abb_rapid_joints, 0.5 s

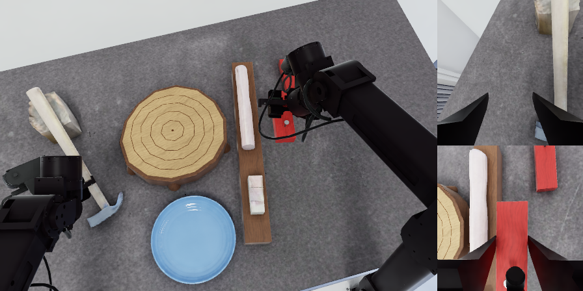R joints 5 107 91 -51 -3 22, 437 -254 123, 36 8 -93, -24 -95 -18, 45. L joints -16 95 70 -44 -37 -26, 381 301 126, 44 50 -75, 39 -86 -34, 62. Camera 135 -6 752, 38 -11 -92, -29 -96 -1
T_ROB_R: MoveAbsJ [4.6,107.4,90.5,-51.1,-2.8,21.6], vmax, fine, tool0;
T_ROB_R: g_MoveTo 45.3;
T_ROB_L: MoveAbsJ [-15.8,94.5,70.4,-43.7,-36.9,-26.0], vmax, fine, tool0;
T_ROB_L: g_MoveTo 61.9;

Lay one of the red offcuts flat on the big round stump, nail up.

T_ROB_R: MoveAbsJ [11.3,113.4,100.4,-54.8,-1.1,25.3], vmax, fine, tool0;
T_ROB_R: g_MoveTo 24.5;
T_ROB_L: g_MoveTo 61.7;
